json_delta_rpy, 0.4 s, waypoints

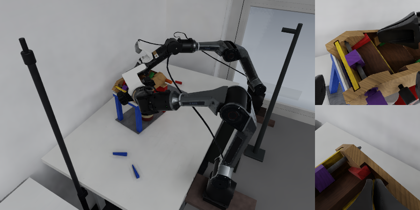R 497 89 247, 63 54 -56, 61 -79 -8, 0. L 416 199 272, 69 -62 -37, -54 -78 30, 88. Camera -27 787 775, 38 -68 -63, -87 -49 0

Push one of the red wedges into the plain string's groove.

{"right": {"position": {"x": 4.9, "y": -10.5, "z": 21.6}, "rotation": {"roll": 1.8, "pitch": -2.1, "yaw": -1.1}}, "left": {"position": {"x": -0.1, "y": 0.1, "z": -0.1}}}
